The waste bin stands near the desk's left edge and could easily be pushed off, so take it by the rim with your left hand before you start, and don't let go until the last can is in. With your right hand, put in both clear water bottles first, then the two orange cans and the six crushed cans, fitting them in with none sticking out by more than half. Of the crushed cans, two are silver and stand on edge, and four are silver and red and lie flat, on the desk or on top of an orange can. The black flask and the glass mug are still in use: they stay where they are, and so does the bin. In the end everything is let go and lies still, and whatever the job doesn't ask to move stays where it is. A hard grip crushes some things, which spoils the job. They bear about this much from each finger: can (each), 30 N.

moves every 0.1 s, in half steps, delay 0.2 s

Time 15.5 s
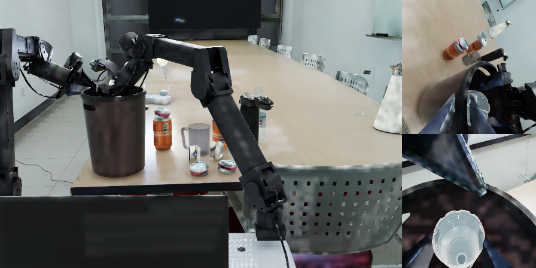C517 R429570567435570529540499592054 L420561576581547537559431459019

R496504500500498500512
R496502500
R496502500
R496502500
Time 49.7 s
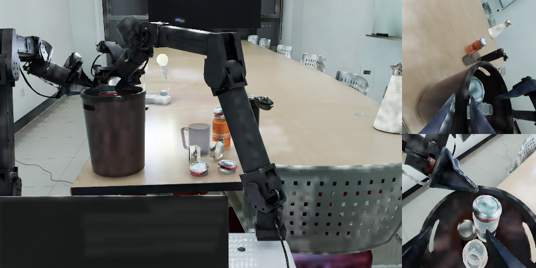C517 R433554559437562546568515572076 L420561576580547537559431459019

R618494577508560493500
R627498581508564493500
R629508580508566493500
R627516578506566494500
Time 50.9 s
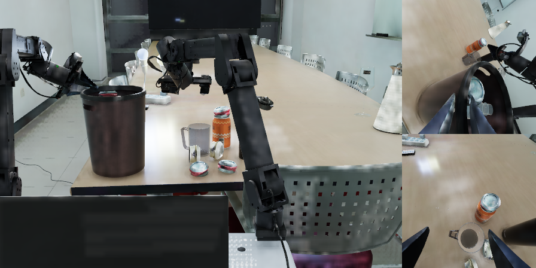C517 R497570596529558576594498466083 L420561576580547537559431459019

R561538529505536497500
R547530524502522496500
R528510511502512496500
R514498504503506498500
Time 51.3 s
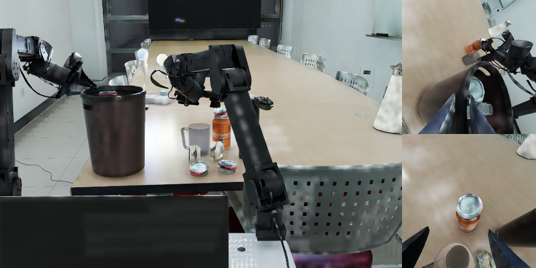C517 R510581603550555567581498441083 L420561576580547537559431459019

R507494500
R504494500
R503496498
R503496498
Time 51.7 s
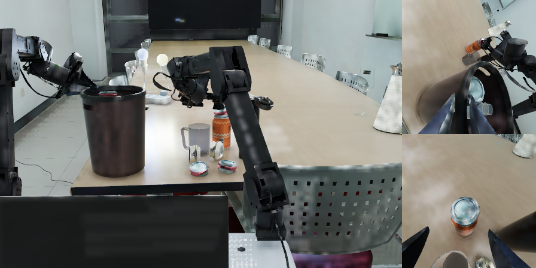C517 R512582604552555565579498439083 L420561576580547537559431459019

R503496498
R503496498
hold
hold
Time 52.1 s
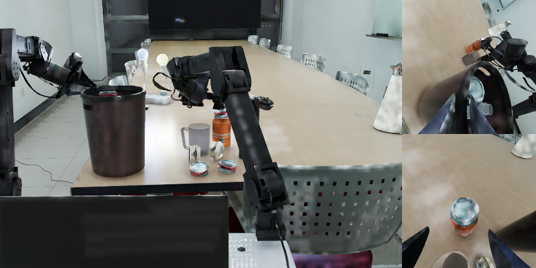C517 R513582604553554565579498438083 L420561576580547537559431459019

R518516515
R532532530
R536540541
R534546545
R520540537496496500494
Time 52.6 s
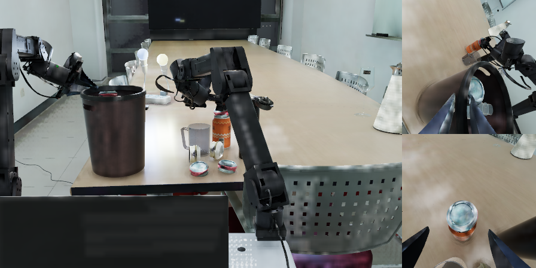C517 R517584607554553565578498437083 L420561576580547537559431459019

R510530529498494501494
R499516517499494503487
R495508512499496503487
R494508506498496501487
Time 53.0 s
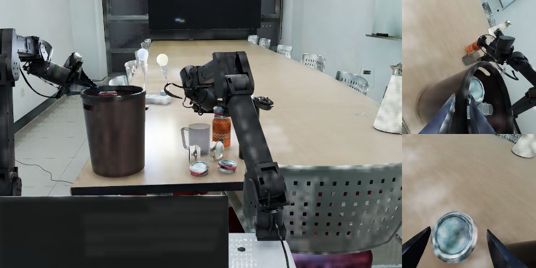C517 R522589613554553565578497437076 L420561576580547537559431459019

R495510503498496501487
R495510503498498501487
R496506505498498501487
R498506504498498501487
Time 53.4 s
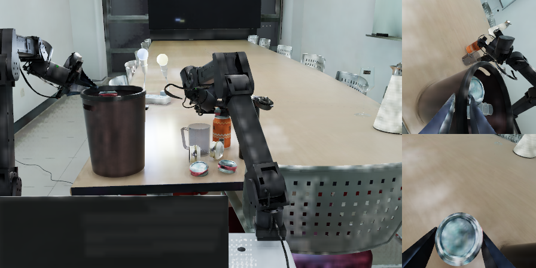C517 R522590613554553565578498437057 L420561576580547537559431459019

R498506501498498501487
R498504501498498501494
R498504501498500501494
R498492501500500500494
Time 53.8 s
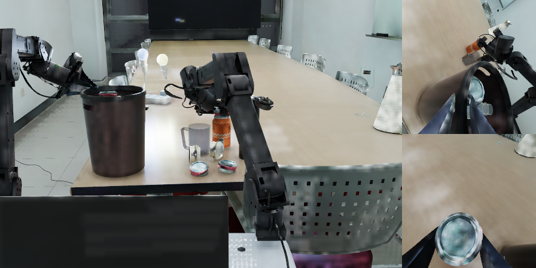C517 R521590614553554566579498438053 L420561576580547537559431459019

R499480498500500500504
R497460495
R495446491
R496450489
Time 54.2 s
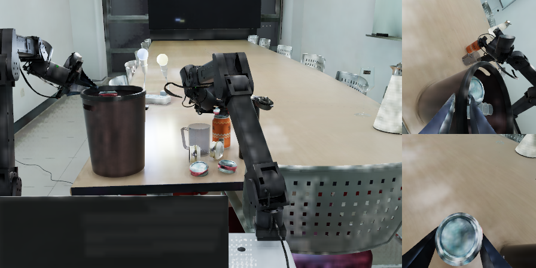C517 R521589614553554565579497438053 L420561576580547537559431459019

R494458485
R498468489
R501476495
R505482497
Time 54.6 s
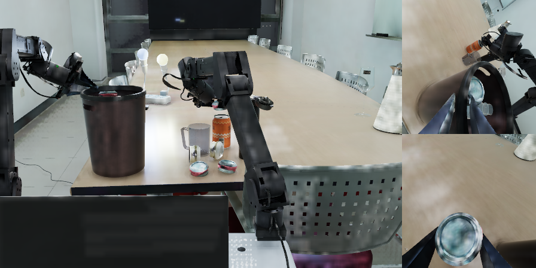C517 R520583612552555565579496439054 L420561576580547537559431459019

R504484500
R504484500
R505484497
R505486497
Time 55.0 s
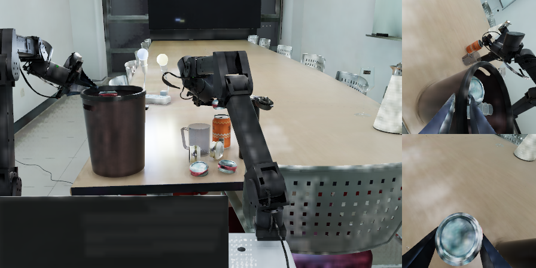C517 R519582612552555565579497439054 L420561576580547537559431459019

R503490498
hold
hold
hold
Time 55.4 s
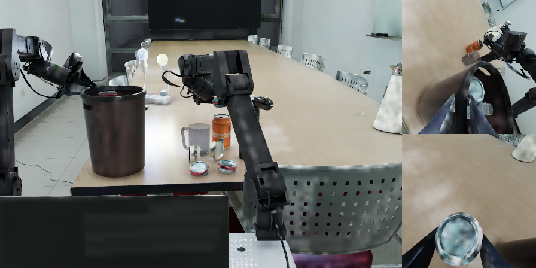C517 R520581612553554565579497438054 L420561576580547537559431459019

R478486487498488501500
R457472474498478501500
R425458460498464504500
R410452454498456504500
R398450446495448503500
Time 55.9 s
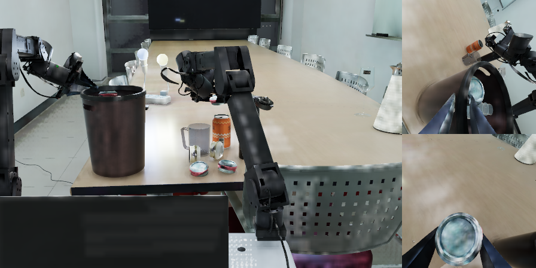C517 R516576608548555569583497444054 L420561576580547537559431459019

R392446443495444503500
R385446440495442503500
R384448438492442502500
R385452436490440499500
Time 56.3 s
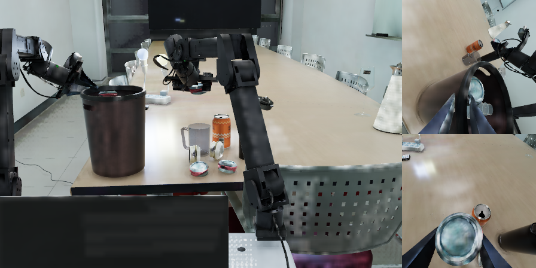C517 R497564597523556579596499472054 L420561576580547537559431459019

R385454436490440499500
R381458433492440498500
R378466431492438498500
R376482427489436497500
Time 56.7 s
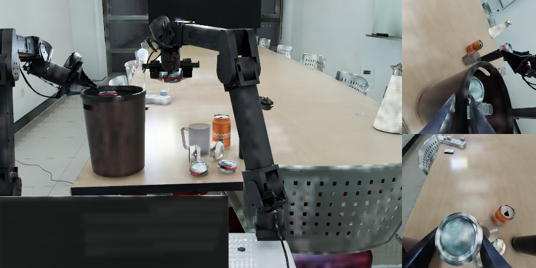C517 R476553585494560580600499508054 L420561576580547537559431459019

R374500428488436495500
R378526431486438492500
R383536432486442492500
R406544444488450491500
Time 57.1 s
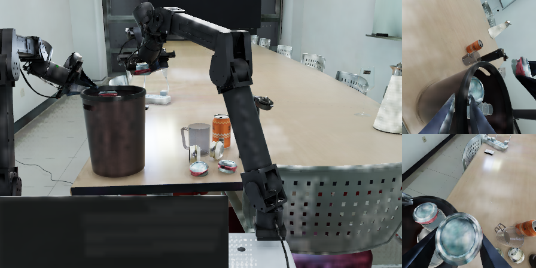C517 R454547572466563570590500544054 L420561576580547537559431459019

R424550454487458489500
R450562471484472489500
R470576481482482485500
R484566489485490486500
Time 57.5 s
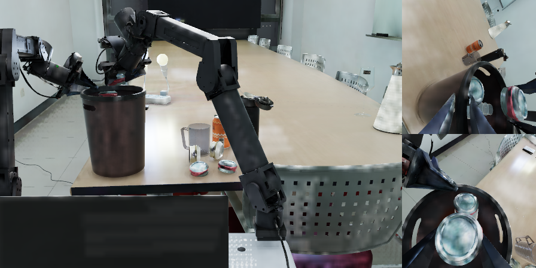C517 R438554563452570553574500567054 L420561576580547537559431459019

R489552493487494489500
R491528493491494496515
R491516493495494499515
R491510496497494502510
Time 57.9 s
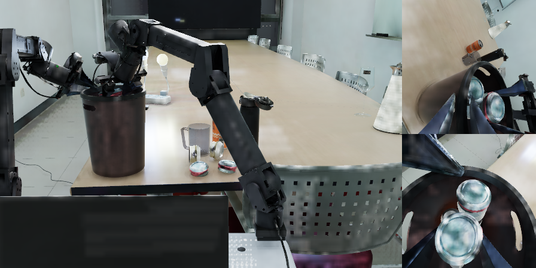C517 R436564562457578546572499569056 L420561576580547537559431459019

R491510496
R491510496
R491506496
R494506497
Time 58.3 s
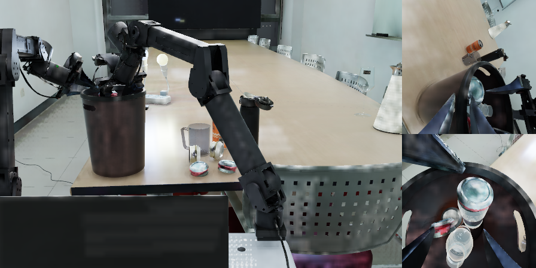C517 R436565561457578545571499570068 L420561576580547537559431459019

R497504499
hold
hold
hold
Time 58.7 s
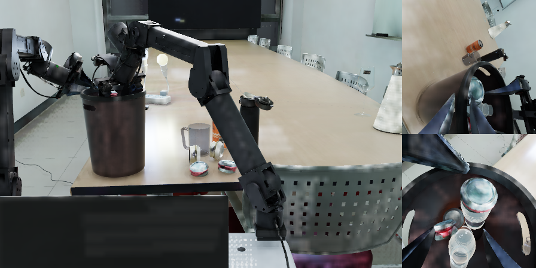C517 R435565561455578544570500571068 L420561576580547537559431459019

R509472492505502504500
R520442486510502508500
R542426496511510510500
R555428507511518510500
R577458529509532507500
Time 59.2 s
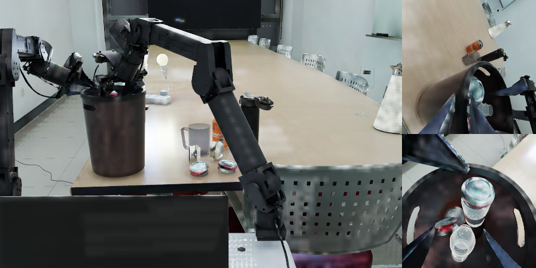C517 R437560559453576545570500571068 L420561576580547537559431459019

R596474548506542506500
R609482566510554508500
R618486574511560507500
R617498575513564506508
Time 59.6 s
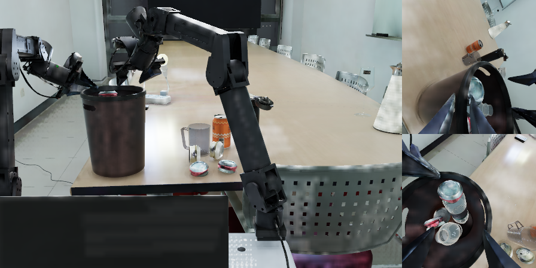C517 R452553564460572557582500557068 L420561576580547537559431459019

R612510571513566506508
R605526568515566505510
R600532564515564502506
R594542561515566502509
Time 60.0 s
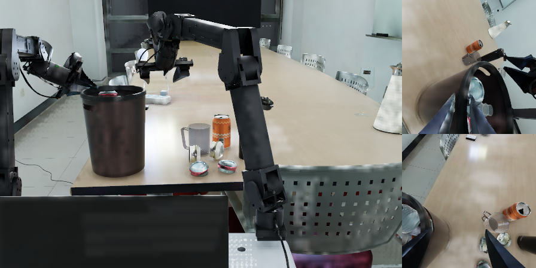C517 R474556578485567573598500520076 L420561576580547537559431459019

R590552558516566500507
R587570557514566496505
R585574554514566496500
R578572549516566495500
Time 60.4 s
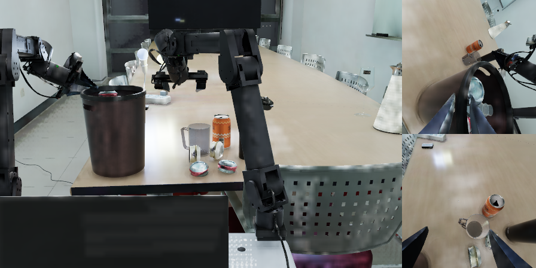C517 R490566589516561578598499481086 L420561576580547537559431459019

R575570544515566494500
R564558537512558493500
R556550527511550491500
R547534521508536493500
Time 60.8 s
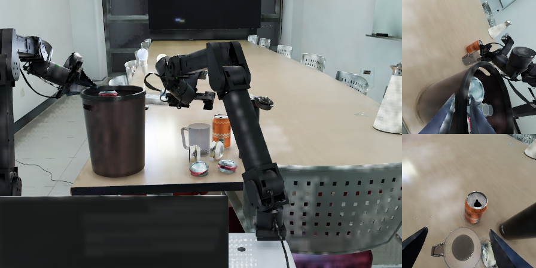C517 R503582599547555569583498445087 L420561576580547537559431459019

R541524518506524494500
R528506509504512495500
R517494501504506495500
R509490499504504495500
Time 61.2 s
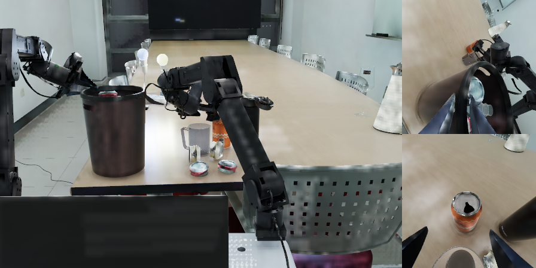C517 R510591604561552560571498430087 L420561576580547537559431459019

R505490497501504495500
R507490496501504495500
R507492496501504495500
R505496497
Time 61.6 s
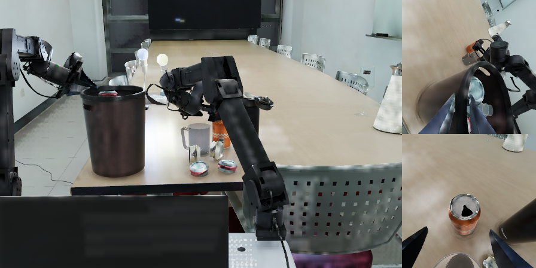C517 R511591605562551560570498429087 L420561576580547537559431459019

R502498496
hold
hold
hold
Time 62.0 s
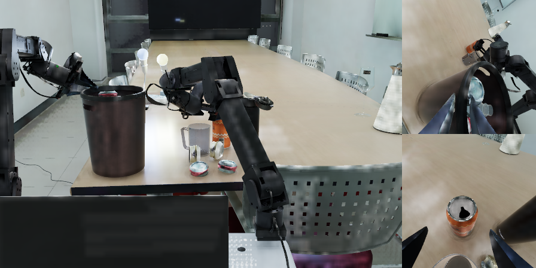C517 R512590604563550559570497428087 L420561576580547537559431459019

R517514518
R534530533
R544542543
R545546545
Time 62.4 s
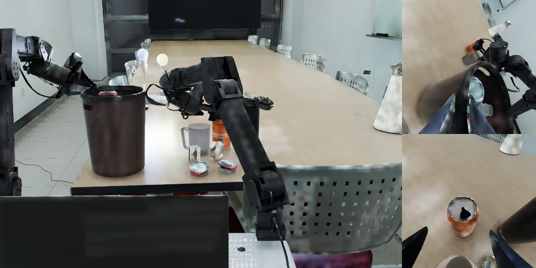C517 R513591606564549560569498428087 L420561576580547537559431459019

R526532536
R515522526
R500512516499494503494
R496506509500496504494
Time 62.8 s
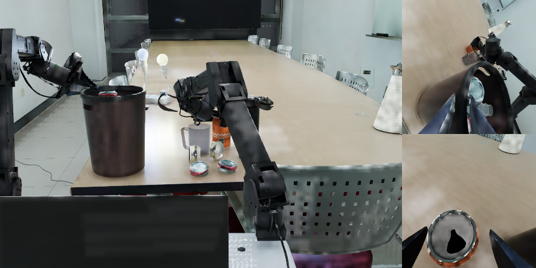C517 R522598612565549558568496427087 L420561576580547537559431459019

R496504505499496503487
R496504505499496503487
R496504505499498503487
R495504503499498503487
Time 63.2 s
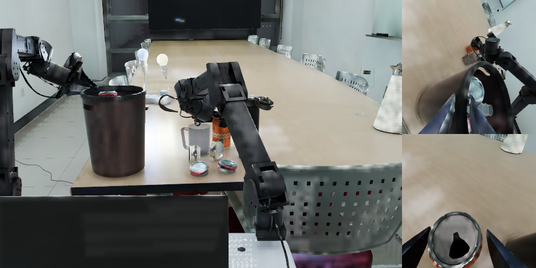C517 R522598613564549559569497427075 L420561576580547537559431459019

R497504502499498503487
R498502501498498501487
R498502501500498500487
R498502501500500500494
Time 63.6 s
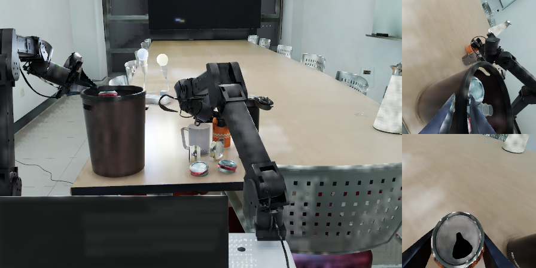C517 R522599614564549559569497428059 L420561576580547537559431459019

R498500501500500500494
R500490500500500500494
R502480499500500500504
R498460497
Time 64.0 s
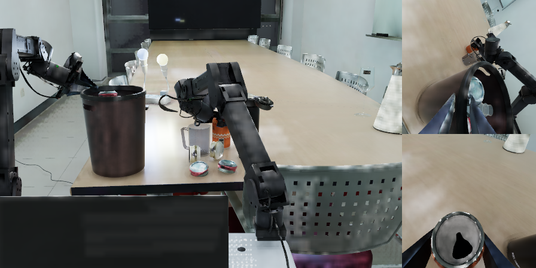C517 R522599614563550559570497428059 L420561576580547537559431459019

R493442492
R494446490
R492456486
R497470490
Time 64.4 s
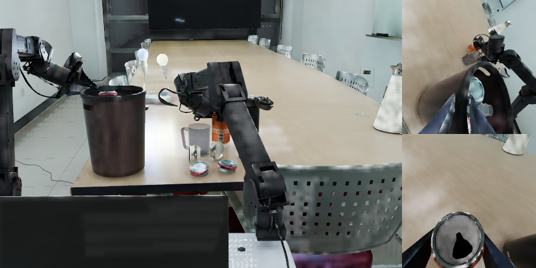C517 R521593614563551559570496429059 L420561576580547537559431459019

R501478495
R503482498
R504482500
R506484499
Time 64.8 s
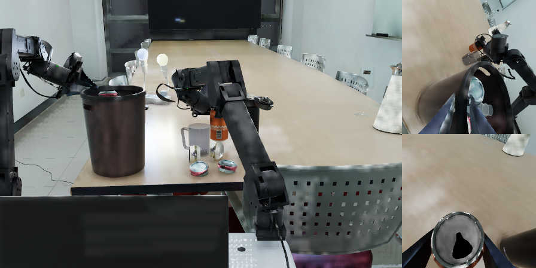C517 R520591612562551559570496429059 L420561576580547537559431459019

R506484499
R504486500
R503490498
R502494499
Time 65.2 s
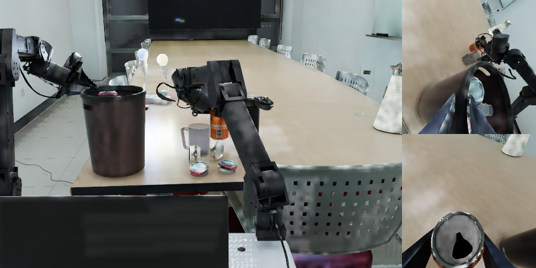C517 R520590612563551559570496429059 L420561576580547537559431459019

hold
hold
hold
R496484498501488497500
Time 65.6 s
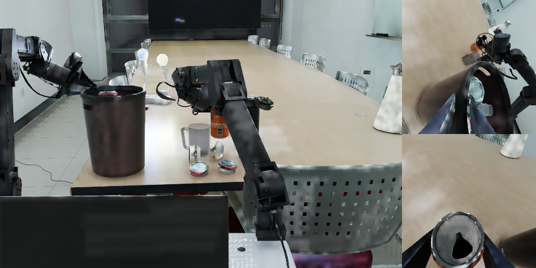C517 R520588612563550559570497428059 L420561576580547537559431459019

R492466498503474494500
R481438500508458493500
R472424500509448492500
R460418496511438491500
R451418492510432489500
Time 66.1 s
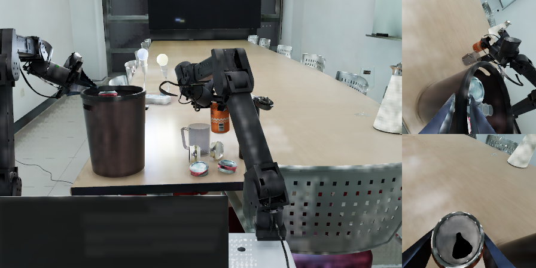C517 R519581610555546570580495441059 L420561576580547537559431459019

R441418486508430490500
R429418479508430490500
R416422468508430493500
R408426459506428494500
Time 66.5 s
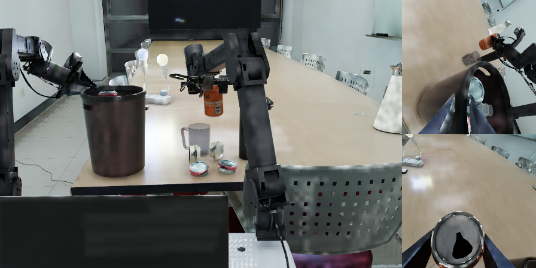C517 R512565607525539589597494475059 L420561576580547537559431459019

R401430451506428494500
R395434444503428494500
R389438438502428492500
R389438434503428494500
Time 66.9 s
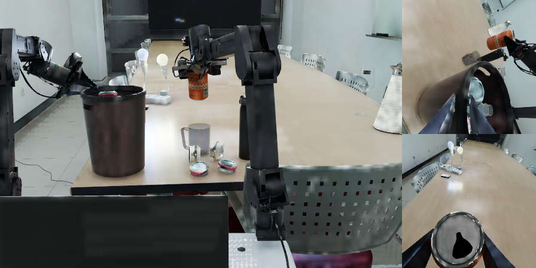C517 R497549599488534593598491516059 L420561576580547537559431459019

R384436427504428495500
R384438422502428496500
R382442419501428495500
R382450419500428493500
